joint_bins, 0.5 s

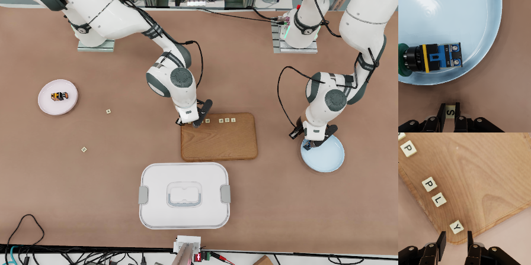R joints 36 41 14 -95 -15 135 -5, 460 -21 59, 2 -1 -100, 88 -48 2, 34. L joints -2 24 -4 -134 2 159 -49, 509 467 17, 1 0 -100, 65 -76 0, 17. Camera 845 54 1082, -30 -2 -95, -2 100 -1

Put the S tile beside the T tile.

125 100 113 82 144 149 180 97 128 116 113 126 134 116 181 1
